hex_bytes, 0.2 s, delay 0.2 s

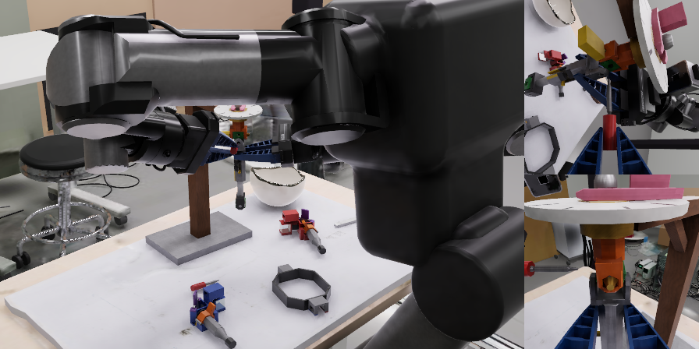R -42 514 1296, -99 15 3, 3 -1 100, 22. L -56 470 1209, 65 36 67, 50 -87 -1, 12. Camera 768, 0 40 92, 100 0 0

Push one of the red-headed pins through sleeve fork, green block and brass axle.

82E7FA7F3800800800FFF800800800800800800FFF
